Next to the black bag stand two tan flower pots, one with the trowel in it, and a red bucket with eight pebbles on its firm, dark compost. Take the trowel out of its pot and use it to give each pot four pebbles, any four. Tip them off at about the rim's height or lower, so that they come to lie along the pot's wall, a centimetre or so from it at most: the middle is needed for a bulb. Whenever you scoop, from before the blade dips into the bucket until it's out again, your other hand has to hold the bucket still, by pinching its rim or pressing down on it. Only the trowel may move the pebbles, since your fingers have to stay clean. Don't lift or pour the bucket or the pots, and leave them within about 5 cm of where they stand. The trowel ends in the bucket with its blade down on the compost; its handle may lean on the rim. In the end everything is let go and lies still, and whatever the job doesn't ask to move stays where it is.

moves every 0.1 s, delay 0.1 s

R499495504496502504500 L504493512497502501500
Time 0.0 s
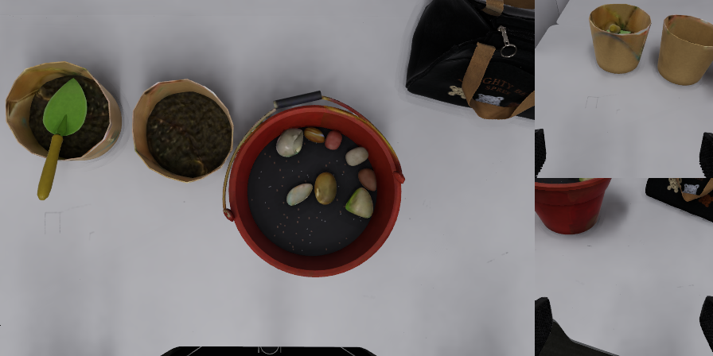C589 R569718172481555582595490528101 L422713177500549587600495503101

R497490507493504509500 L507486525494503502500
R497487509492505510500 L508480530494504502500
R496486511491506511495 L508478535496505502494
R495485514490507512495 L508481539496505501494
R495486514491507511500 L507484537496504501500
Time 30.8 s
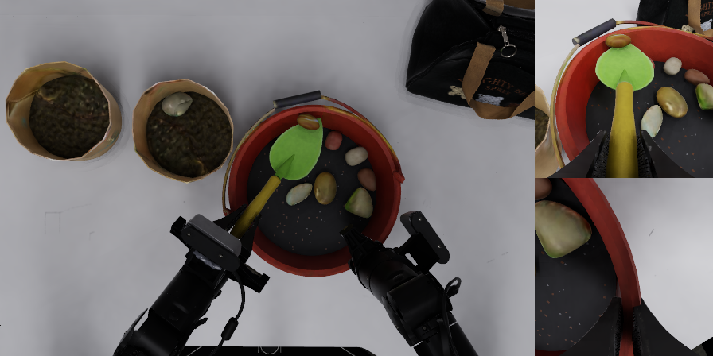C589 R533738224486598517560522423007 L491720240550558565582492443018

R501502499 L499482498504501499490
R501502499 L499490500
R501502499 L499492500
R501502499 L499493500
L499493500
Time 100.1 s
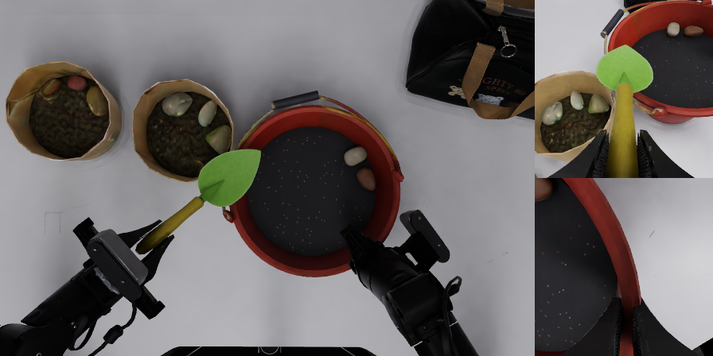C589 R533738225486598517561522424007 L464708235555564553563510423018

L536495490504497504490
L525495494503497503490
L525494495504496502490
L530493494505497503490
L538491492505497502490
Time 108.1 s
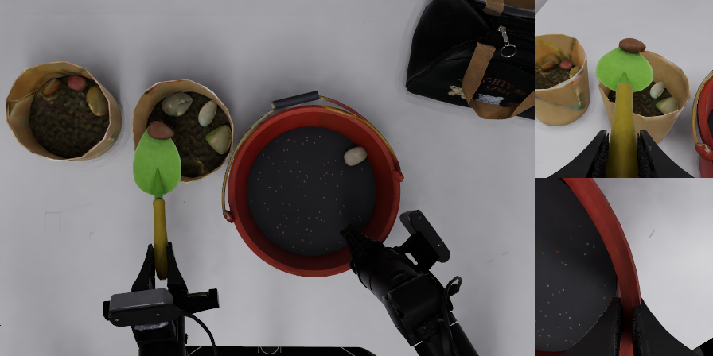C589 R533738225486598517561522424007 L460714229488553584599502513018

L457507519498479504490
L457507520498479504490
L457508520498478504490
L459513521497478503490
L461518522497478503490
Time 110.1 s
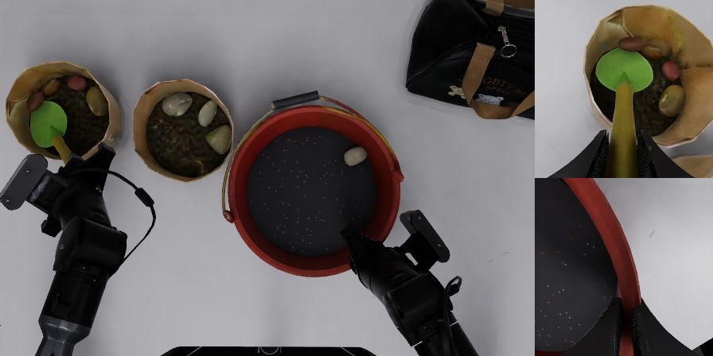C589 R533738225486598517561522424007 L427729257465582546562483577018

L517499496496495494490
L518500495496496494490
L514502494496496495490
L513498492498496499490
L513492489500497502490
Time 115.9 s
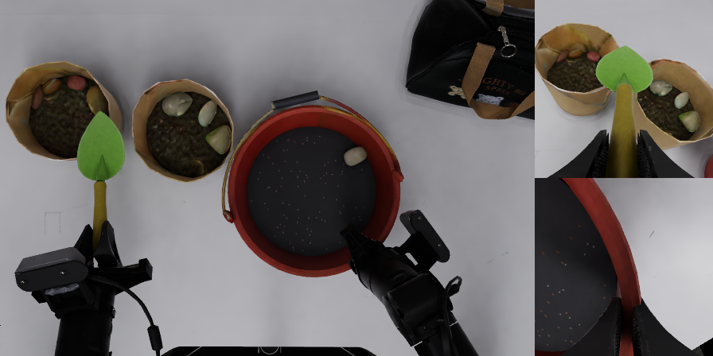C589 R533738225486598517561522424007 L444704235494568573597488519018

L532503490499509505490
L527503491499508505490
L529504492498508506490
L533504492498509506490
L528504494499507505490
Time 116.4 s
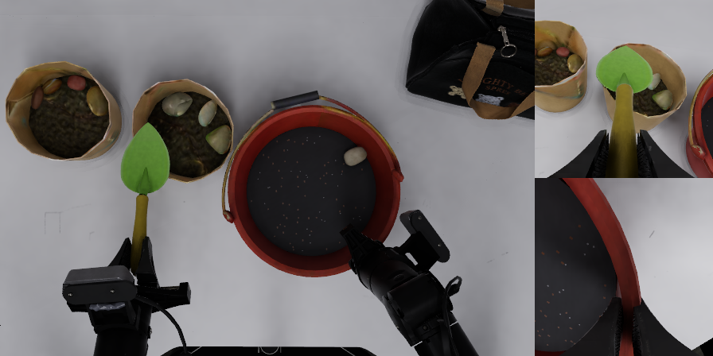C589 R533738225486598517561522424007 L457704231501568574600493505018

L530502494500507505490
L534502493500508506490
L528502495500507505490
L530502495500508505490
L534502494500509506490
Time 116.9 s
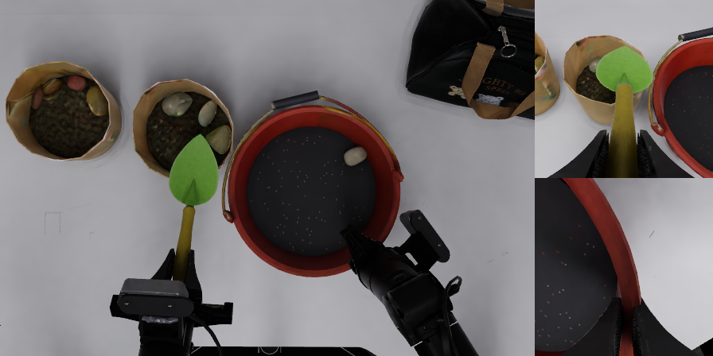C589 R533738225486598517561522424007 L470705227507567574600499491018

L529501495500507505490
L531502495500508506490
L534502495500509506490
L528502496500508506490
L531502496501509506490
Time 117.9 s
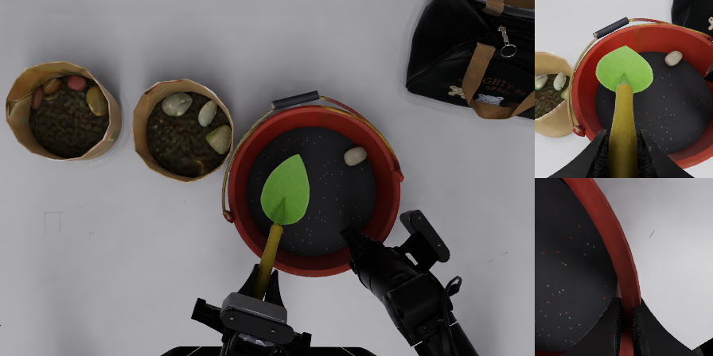C589 R533738225486598517561522424007 L498705222519567572593510465018

L526513497501507506490
L526521498501507505490
L521532500501505504490
L515540501501504502490
L508542502
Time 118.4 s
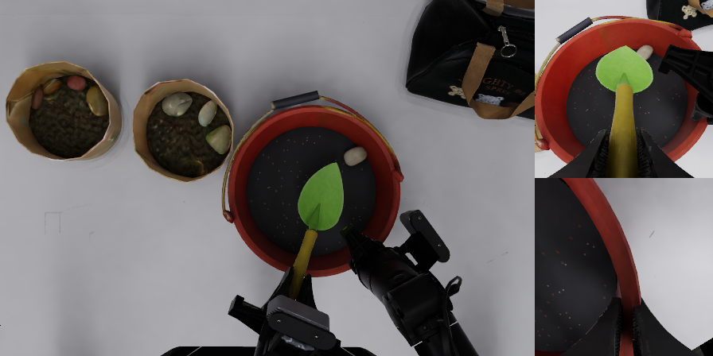C589 R533738225486598517561522424007 L507711220523567571588516456018

L506540503
L506530505
L505522506
L507513509
L509508511
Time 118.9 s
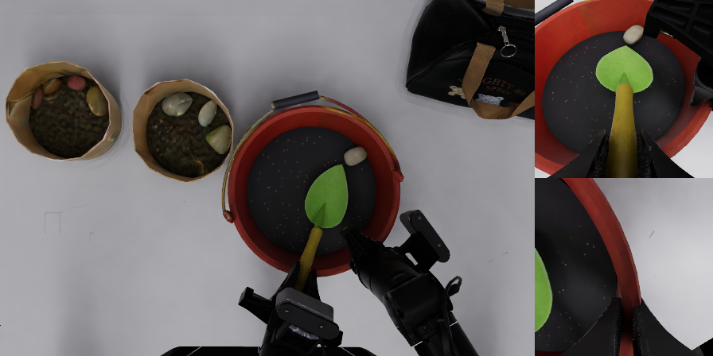C589 R533738225486598517561522424007 L510723221524567570588517455018

L511505513
L512502514
L513502514
L513503514
L513503513
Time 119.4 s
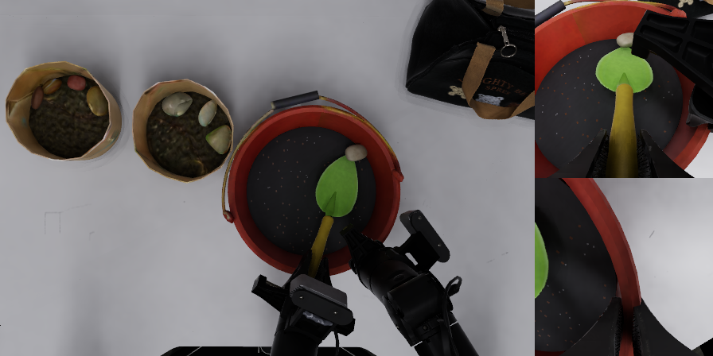C589 R533738225486598517561522424007 L515724225523566571588517455018

L512503513
L509503510
L505503508
L502504505500497496490
L501505503500496492490
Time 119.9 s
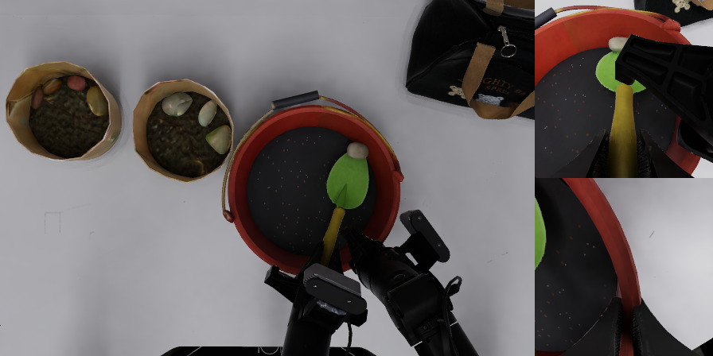C589 R533738225486598517561522424007 L518724227523567571588516455018

L500505501501494487490
L499503500502494484490
L499497500504494483490
L499490500506495483490
L499481499507496485490
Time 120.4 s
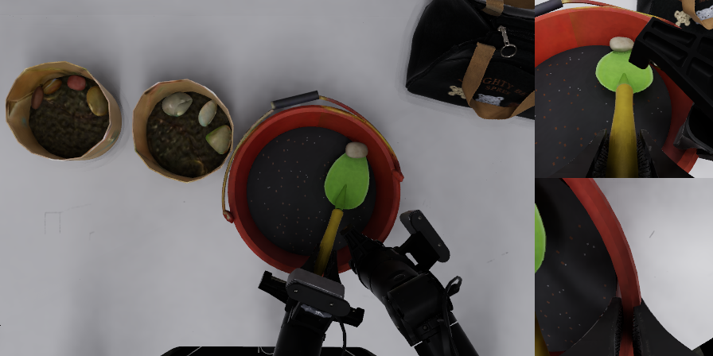C589 R533738225486598517561522424007 L517726226529561574593501463018

L499476498507497487490
L498472497506498492490
L496470497505499495490
L497479498503500498490
L496487501
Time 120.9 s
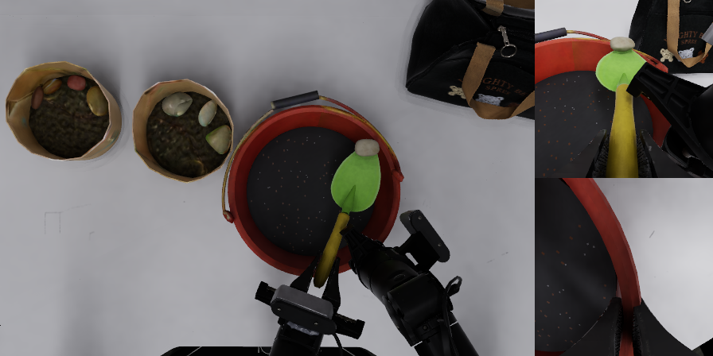C589 R533738225486598517561522424007 L518717225537550578592490463018

L496494503
L497496502
L497496503
L497496503
L498496502
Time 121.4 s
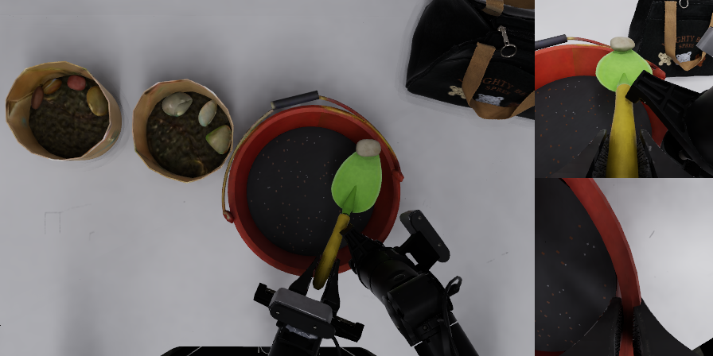C589 R533738225486598517561522424007 L517716225536550579592491463018

L498497502
L499499501
hold
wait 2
L485499501500498500490
L470498501499496499490
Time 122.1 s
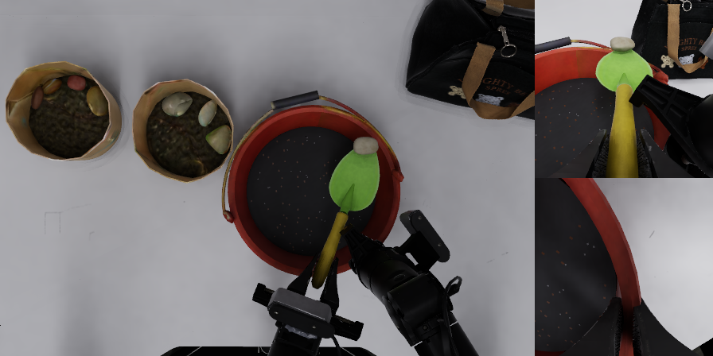C589 R533738225486598517561522424007 L517715225535549579593491464018

L463499502499496499490
L460501503499496499490
L458502502499496499490
L463502501499497499490
L464502501499497499490
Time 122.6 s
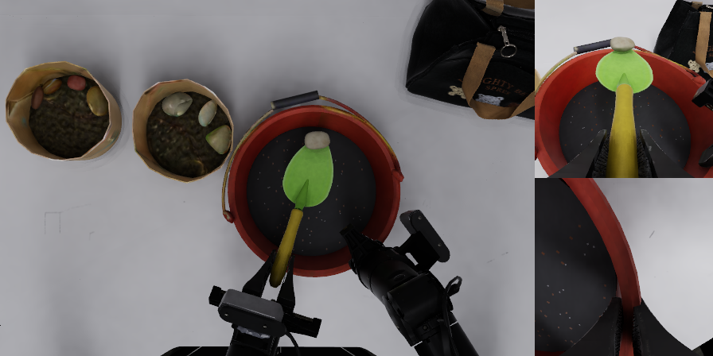C589 R533738225486598517561522424007 L500713226530549582595489471018

L462502501499497499490
L465503501
L464504501499498499490
L462505501498498499490
L466506500498498499490
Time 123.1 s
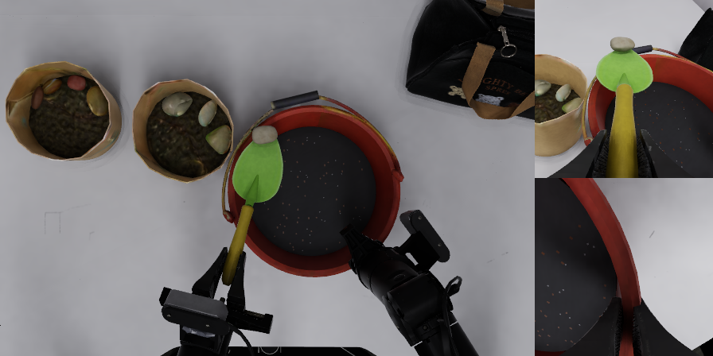C589 R533738225486598517561522424007 L484711227526549583596487477018

L465506500498498499490
L462507500498497499490
L467507500
L466510500499497499490
L465512501499495499490
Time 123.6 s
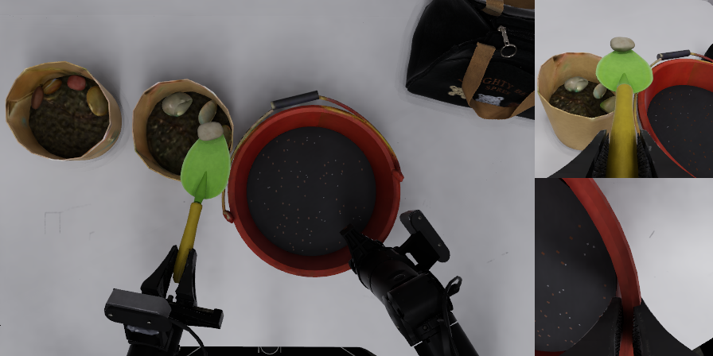C589 R533738225486598517561522424007 L468712228522549584597485483018

L474512500498496499490
L490522503498491499490
L503534505498486499490
L506531504498488500490
L503525510495486500490
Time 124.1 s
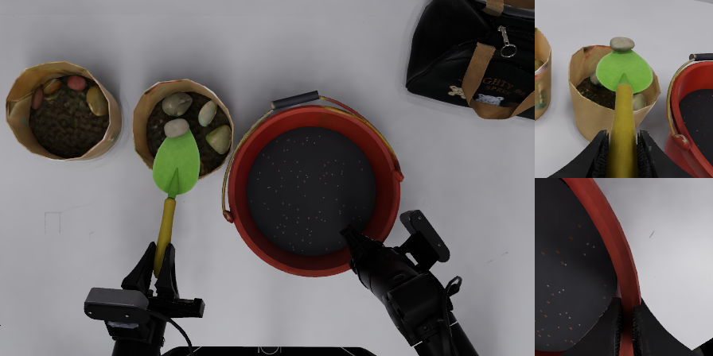C589 R533738225486598517561522424007 L461718229513550586598482496018

L504519515491485499490
L504513521488483496490
L502509524485483494490
L498508526485484493490
L495509527484484492490
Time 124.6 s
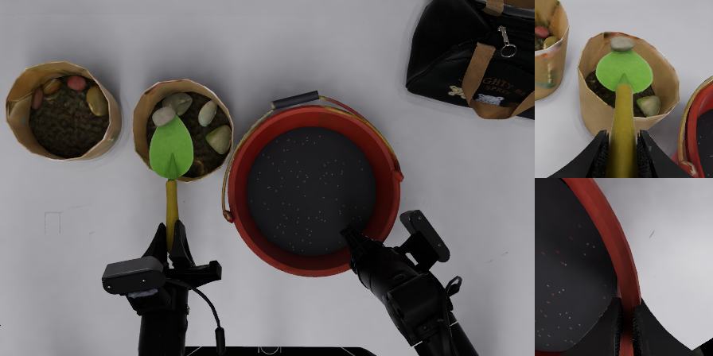C589 R533738225486598517561522424007 L464722237498560580595476520018

L495514523485485490490
L495519519486487487490
L496523516488489485490
L496525515489489483490
L499519510492493488490
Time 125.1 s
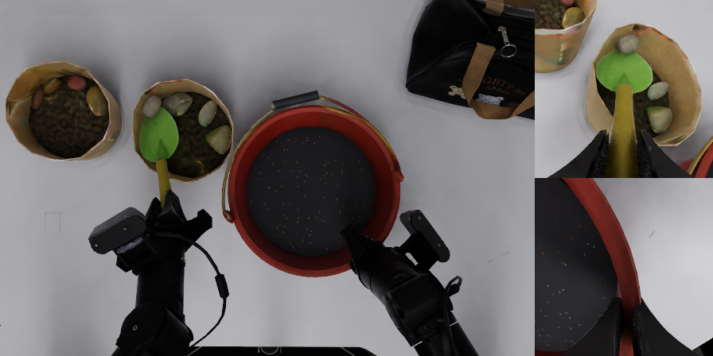C589 R533738225486598517561522424007 L461725245494574567583467545018

L501513506496497494490
L507506500497498496490
L512502497496497495490
L515498494496496494490
L517496491497496494490
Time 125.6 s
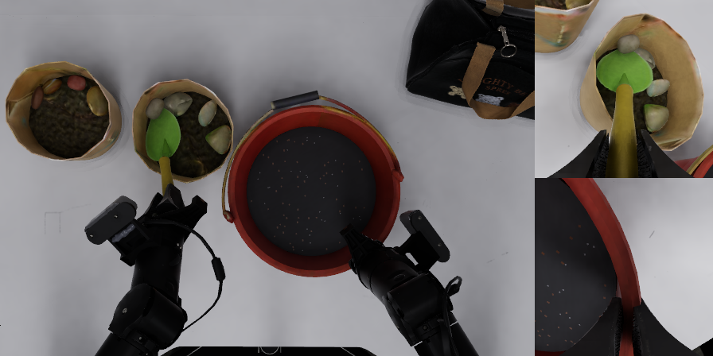C589 R533738225486598517561522424007 L462727246497578562576461552018

L514493490500497497490
L511490489503498499490
L506491493503499500490
L502495497
hold
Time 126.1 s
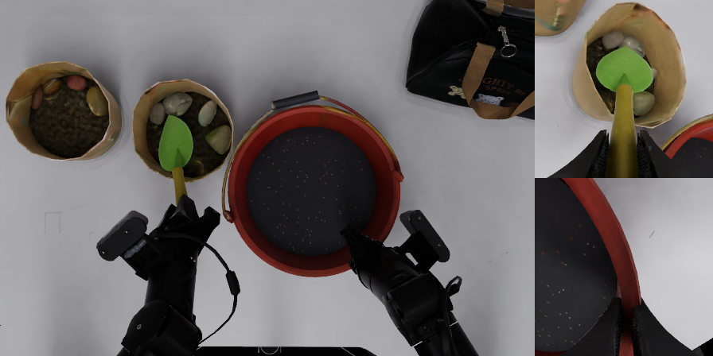C589 R533738225486598517561522424007 L467723243498578563572457555018

L501502500
L501502500
L501502500
L500502500
L500502499
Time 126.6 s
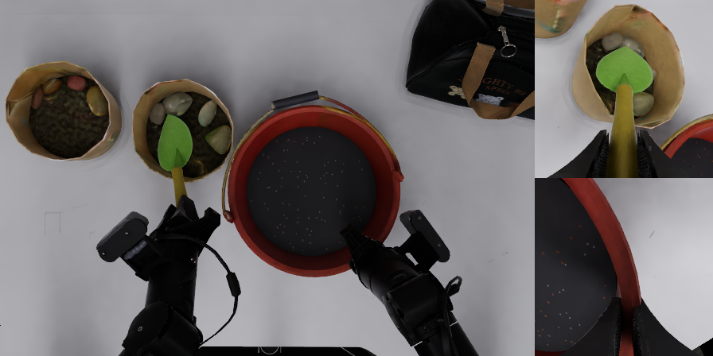C589 R533738225486598517561522424007 L467722243498577563572458554018

L500503500
L501502500
hold
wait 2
L499491495502507504490
L498481489504512509490
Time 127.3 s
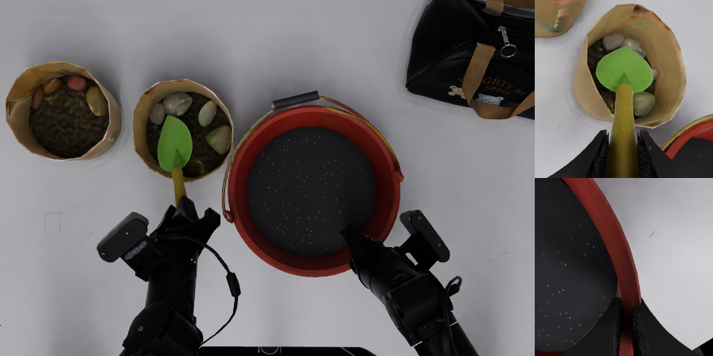C589 R533738225486598517561522424007 L467723242498577563573458554018

L496473485505517513490
L494469484506518515490
L493472483506517516490
L493473483505517516490
L499477482505518515490
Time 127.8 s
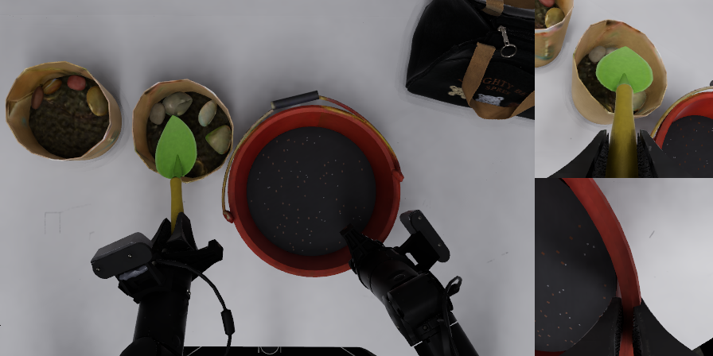C589 R533738225486598517561522424007 L466712237502572569589467532018

L505480480505519514490
L516487479504520511490
L524493478503520509490
L530497479502520507490
L533499481502519506490
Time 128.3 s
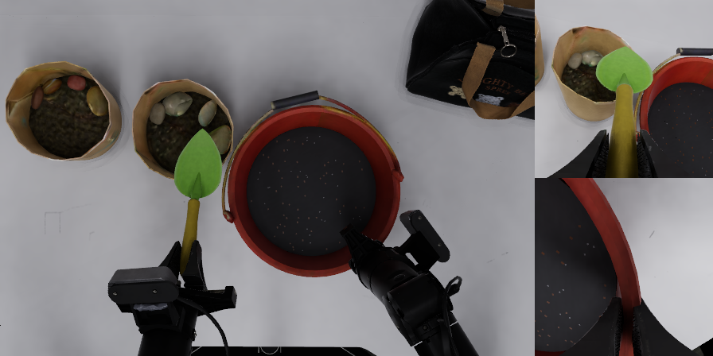C589 R533738225486598517561522424007 L473706229511569572598480504018

L536498483503520505490
L537498483503520504490
L538500485503520504490
L539501486502520504490
L539508489502519503490
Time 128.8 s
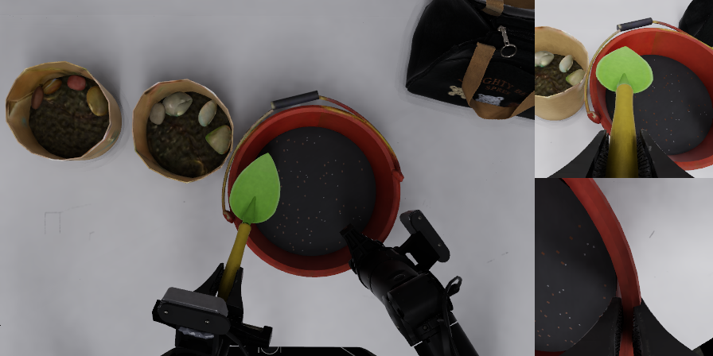C589 R533738225486598517561522424007 L487705222526567569596487476018

L539512490502518502490
L528525494501512501490
L517534496500507501490
L508534498499503501490
L505528500500501499490
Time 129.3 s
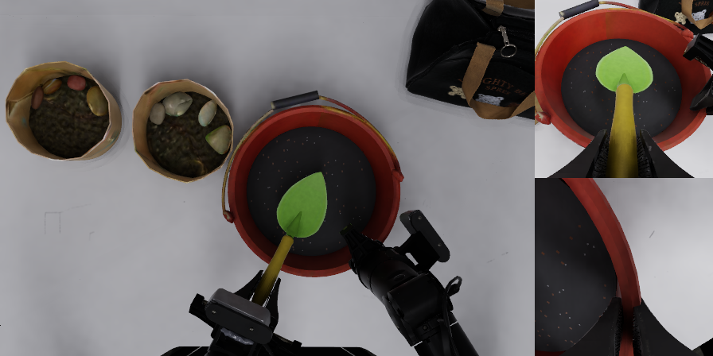C589 R533738225486598517561522424007 L497713218537567565590491458018

L503523500502500498490
L502520500
L502517500
L502513500501500499490
L502511500
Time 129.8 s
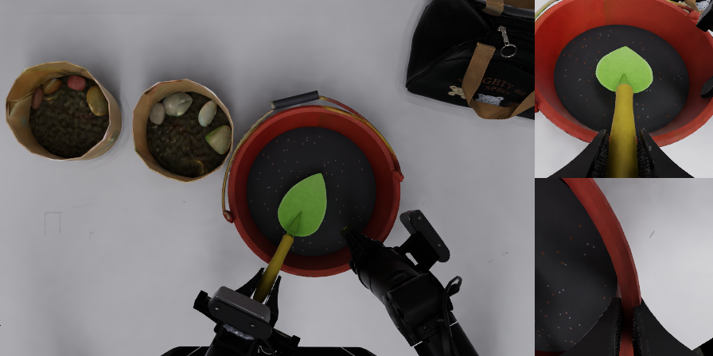C589 R533738225486598517561522424007 L498722218538565566590491457018

L501510500501500499490
L501511500
L501511499501500499490
L501510499
L501507500
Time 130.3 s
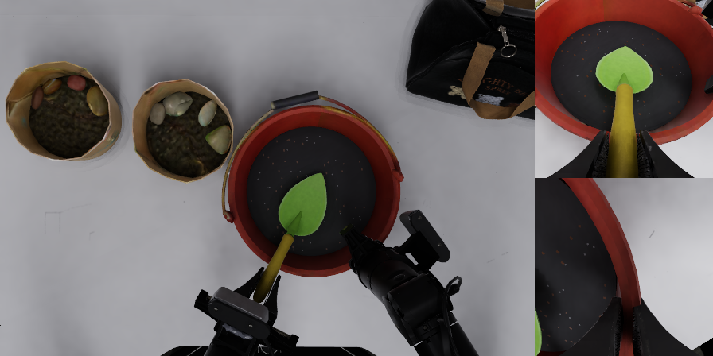C589 R533738225486598517561522424007 L498725218539563567590490457018

L501505500
L501504500
L500503500
L500503500
L500503500
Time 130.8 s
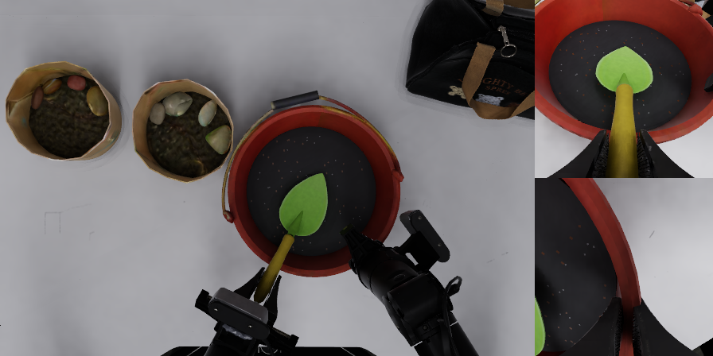C589 R533738225486598517561522424007 L498726218540562567589490456018

L500503500
L500502500
hold
hold
hold
R500501499499502500534 L500500500500500500528
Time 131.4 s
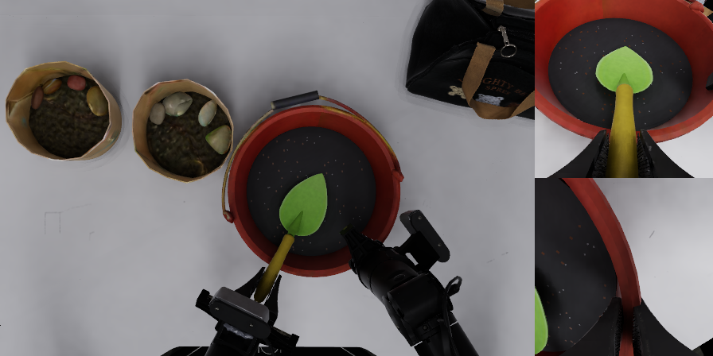C589 R533738225486598517561522424007 L498727218539563567589491456018

R500501499499502500534 L500500500500500500528
R500498500500503501524 L500500500500500500521
R497487505504503504506
R496485507505503504500
R496486506504503504500
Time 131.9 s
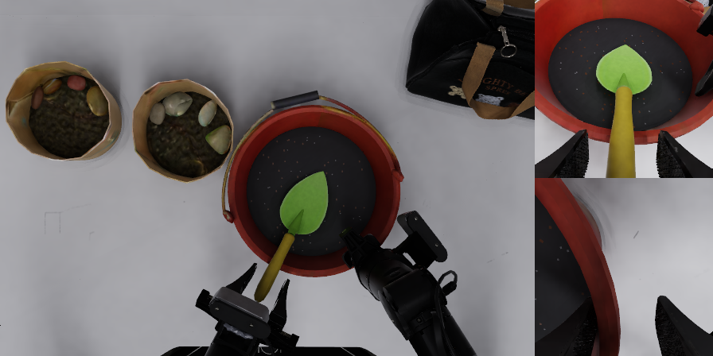C589 R534742222489599512563516424040 L498727218539563567589491456044

R496489505503502503500
R497492503502501502500
R497496502
R499492500 L497495496
R501488498 L495489492
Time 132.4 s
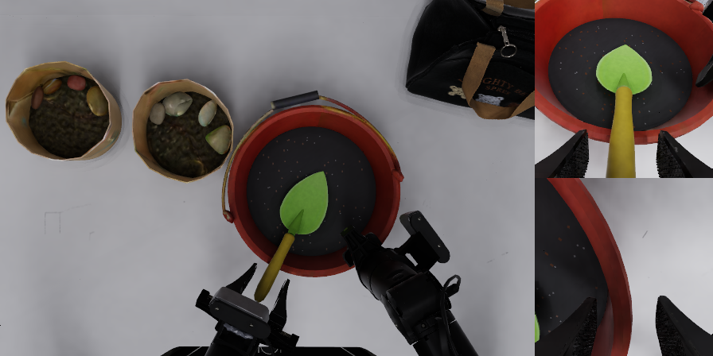C589 R534739224488598515562520424040 L498727218539563567589490456044

R502478496504500503500 L489474484
R503470493507500506500 L484461478
R504467493508500507500 L481449475
R505470492507500506500 L481442475
R505483494503500503500 L486459483
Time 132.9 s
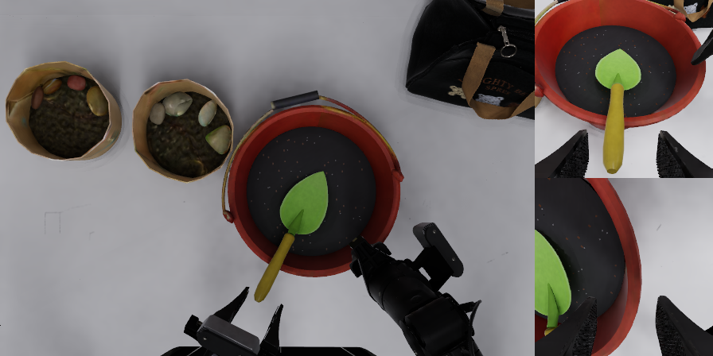C589 R534727223481595524559531426040 L495715210540563567589490456044

R504496495 L490479492
R503503497 L495493497
R502504498 L497495499
R502504498 L498495500
R502504498 L498495500
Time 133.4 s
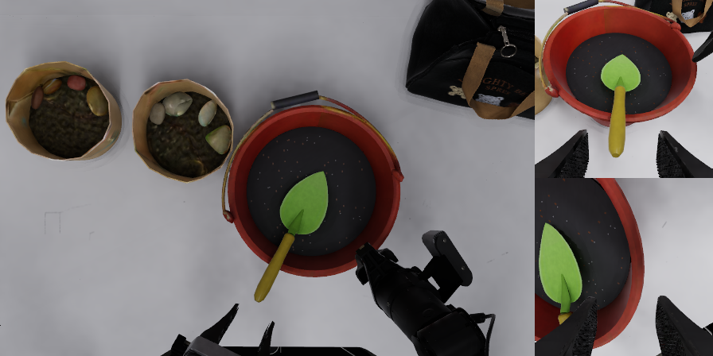C589 R534723222479594527558534426040 L492708207539563567589491456044

R502504499 L498495500
R502504499 L499496500
R501503499 L500498500
R500502499
hold
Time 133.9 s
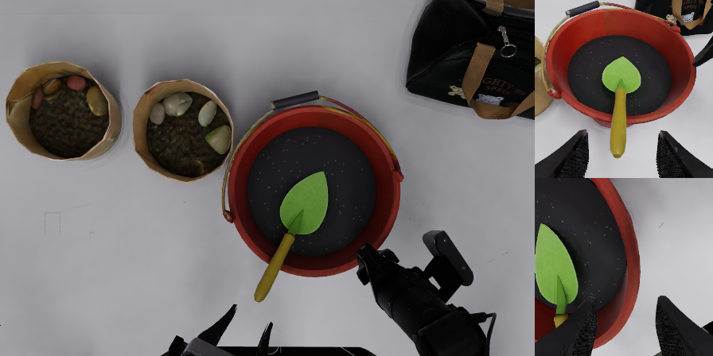C589 R535724221479594526559533426040 L492707207539563567590491456044

hold
hold
hold
hold
hold
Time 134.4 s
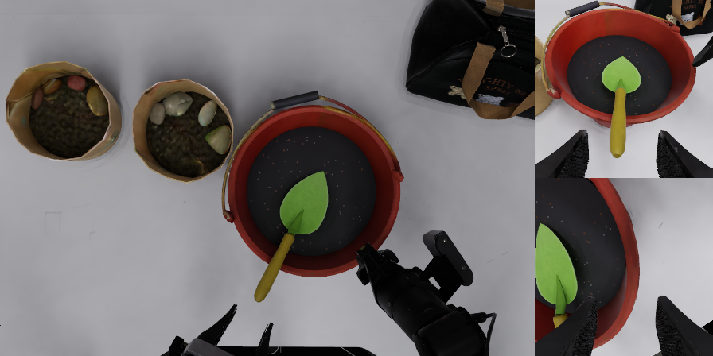C589 R535724221479594526559533426040 L492707207539563567589491456044

hold
hold
hold
hold
hold
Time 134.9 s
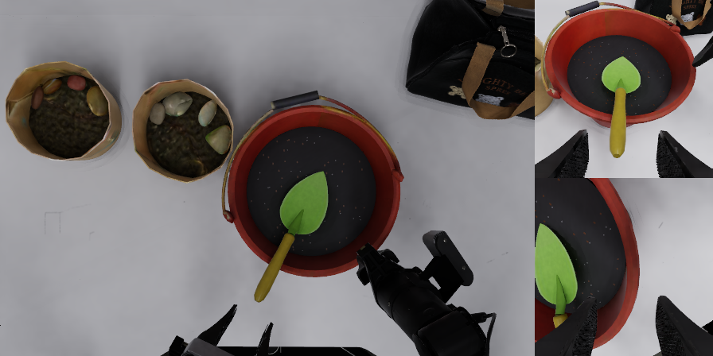C589 R535724221479594526559533426040 L492707207539563567589491456044

hold
hold
hold
hold
hold
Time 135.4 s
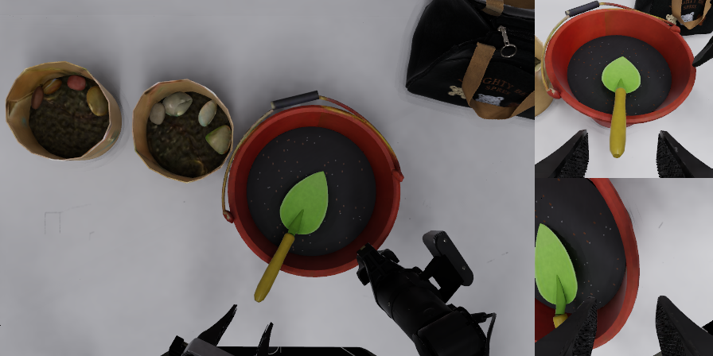C589 R535724221479594526559533426040 L492707207539563567589491456044

done
